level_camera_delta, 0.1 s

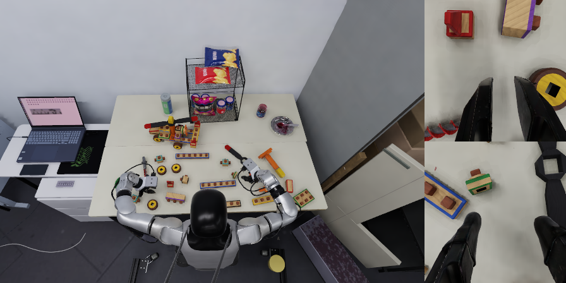R 202 1090 480, -32 84 43, 76 -4 64, 46. L -274 1109 400, 50 87 0, 1 0 -100, 19. Camera 1169, 1 85 53, 100 -2 0

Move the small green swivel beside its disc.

R478508508496483499499 L500500500500500500501
